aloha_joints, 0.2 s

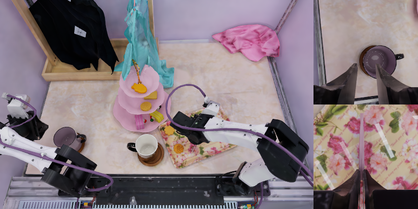R joints 54 82 44 -45 42 79, 210 -166 50, 58 -32 -75, -47 -88 1, 8. L joints 68 62 61 -73 52 64, 175 432 206, 79 -13 -60, -11 -99 8, 30. Camera -180 -23 954, 50 4 -86, 1 -100 -5
[1.183, 1.089, 1.067, -1.268, 0.899, 1.114, 0.33, 0.940, 1.439, 0.773, -0.781, 0.730, 1.371, 0.09]

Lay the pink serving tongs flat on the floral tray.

[1.183, 1.089, 1.067, -1.268, 0.899, 1.114, 0.34, 0.931, 1.473, 0.716, -0.684, 0.781, 1.399, 0.00]
